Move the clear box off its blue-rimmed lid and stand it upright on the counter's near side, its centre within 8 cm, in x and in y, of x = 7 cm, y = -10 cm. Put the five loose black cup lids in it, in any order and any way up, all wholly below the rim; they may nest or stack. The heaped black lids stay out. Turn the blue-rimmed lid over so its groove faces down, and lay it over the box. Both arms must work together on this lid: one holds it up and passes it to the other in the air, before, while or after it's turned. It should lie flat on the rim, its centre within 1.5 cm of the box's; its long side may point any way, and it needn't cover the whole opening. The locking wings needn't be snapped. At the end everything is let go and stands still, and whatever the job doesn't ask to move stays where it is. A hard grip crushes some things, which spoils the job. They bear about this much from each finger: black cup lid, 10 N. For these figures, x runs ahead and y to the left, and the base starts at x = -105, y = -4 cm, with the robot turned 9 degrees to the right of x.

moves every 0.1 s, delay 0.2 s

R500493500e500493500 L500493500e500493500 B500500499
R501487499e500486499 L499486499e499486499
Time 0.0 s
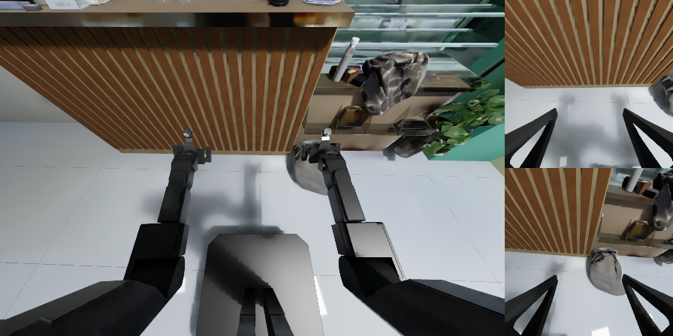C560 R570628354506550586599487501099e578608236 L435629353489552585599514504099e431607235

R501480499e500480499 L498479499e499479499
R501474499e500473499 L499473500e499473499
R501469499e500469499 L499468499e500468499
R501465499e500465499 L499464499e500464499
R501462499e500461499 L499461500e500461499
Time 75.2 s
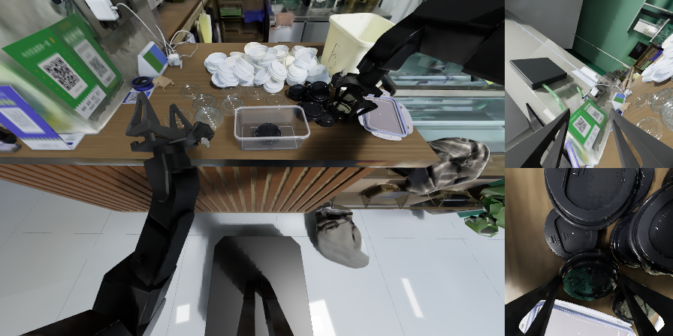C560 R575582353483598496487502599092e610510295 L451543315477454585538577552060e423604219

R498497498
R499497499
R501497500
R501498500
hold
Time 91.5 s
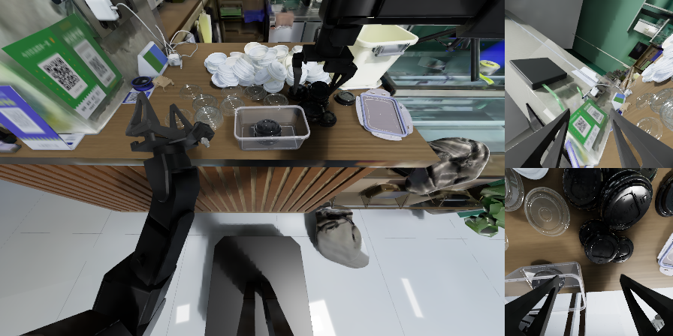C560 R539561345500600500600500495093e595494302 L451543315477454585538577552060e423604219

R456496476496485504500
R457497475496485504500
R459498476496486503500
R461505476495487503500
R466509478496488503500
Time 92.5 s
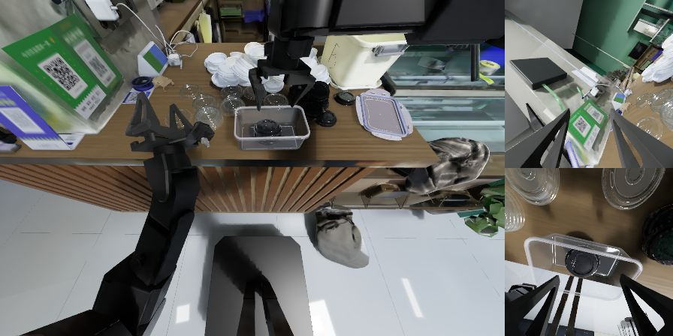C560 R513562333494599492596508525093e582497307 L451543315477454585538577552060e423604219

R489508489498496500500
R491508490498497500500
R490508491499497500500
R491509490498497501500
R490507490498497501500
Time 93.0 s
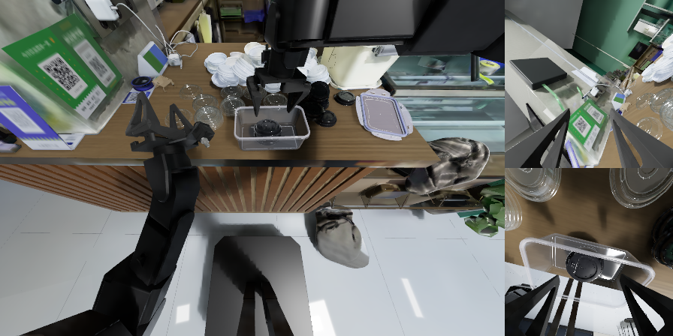C560 R512566332493599491596509526093e581500308 L451543315477454585538577552060e423604219

R491503491499497500500
R491500491499497500500
R491499491499496500500
R491499492499496501500
R492499492499497500500
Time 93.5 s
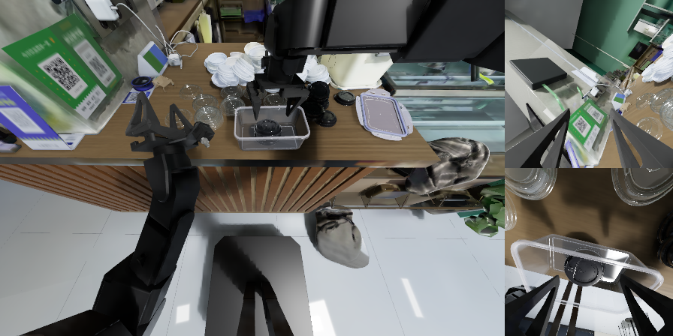C560 R512569331493599491596509525093e581501309 L451543315477454585538577552060e423604219

R494499494
R496499496
R498499499
hold
hold
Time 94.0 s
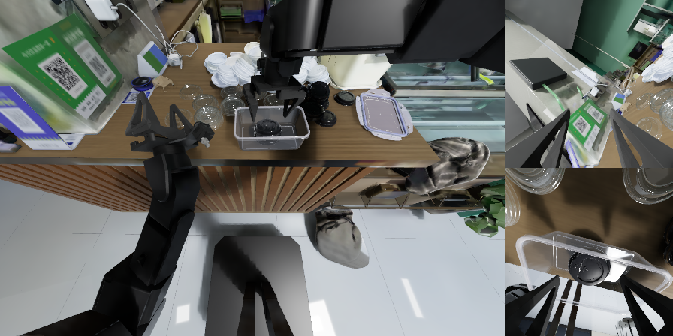C560 R510569330493599490596509528093e580502309 L451543315477454585538577552060e423604219

R499501498501500500500
R499504497503499499500
R499507494505499498500
R498508493506499498500
R499510493504498498500
R500510495503498498500
R501509498
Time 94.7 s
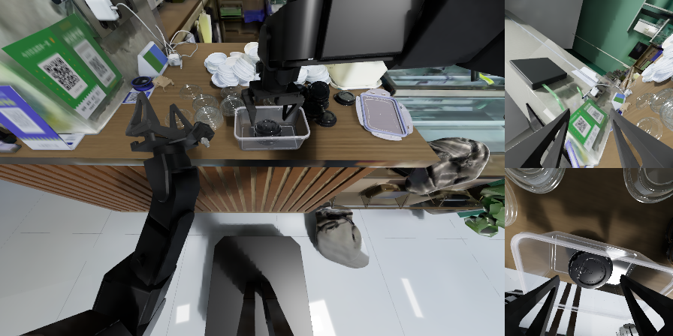C560 R509571328495600497596506529093e579503310 L451543315477454585538577552060e423604219

R500507499
R500507500
R501507501
R501507501
R501506501
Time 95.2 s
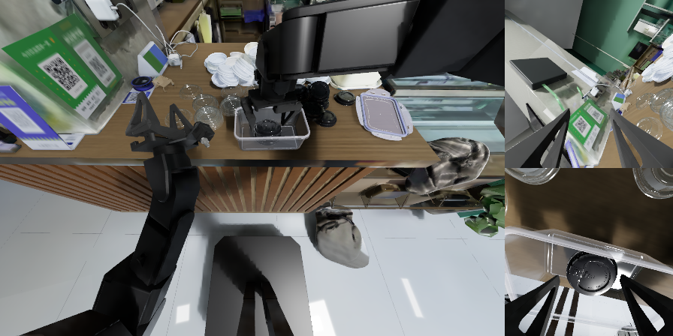C560 R509575327496600499595504530093e578505310 L451543315477454585538577552060e423604219

R501505502
R501505502
R501503502
R501502502
R501501502
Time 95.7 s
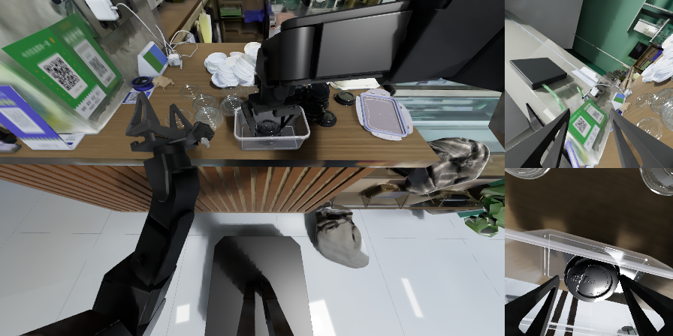C560 R509577327496600498595504530093e578507311 L451543315477454585538577552060e423604219

R501500503
R501500502
R501501503
R501500502
hold
hold
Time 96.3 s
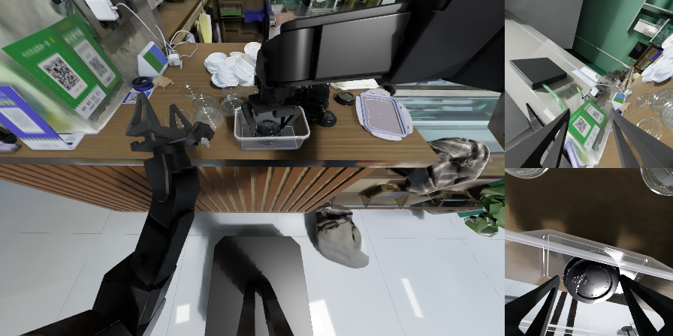C560 R509578327497600499595504530093e578507311 L451543315477454585538577552060e423604219

hold
R500499501500500500493
R500499501500500500493
hold
hold
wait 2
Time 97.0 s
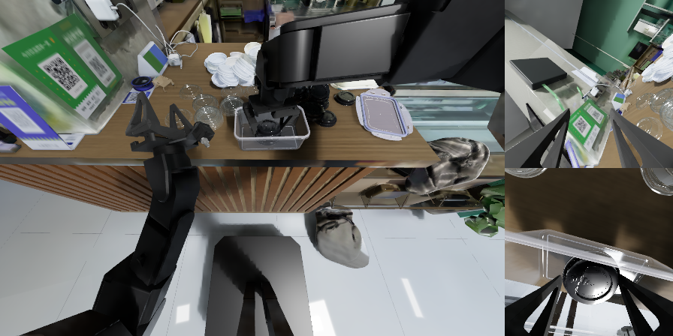C560 R509578327497600499595503530086e578507311 L451543315477454585538577552060e423604219

R500499501500500500494
R500499501500500500494
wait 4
R500497500503500500500
R500494500505500500500
R500494494508499501500
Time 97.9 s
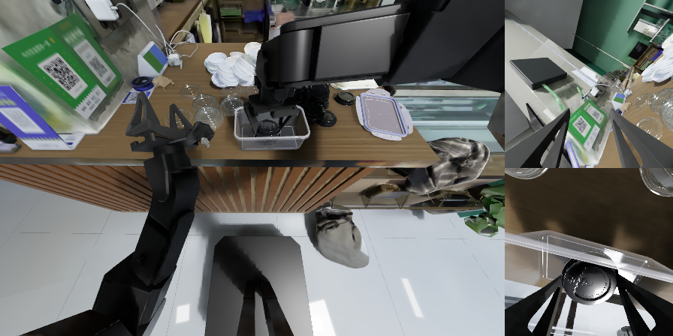C560 R509578327497600500595503530081e578507311 L451543315477454585538577552060e423604219

R500494490511498502500
R499497487507497502500
R500501488503497501500
R501502494
R501502495
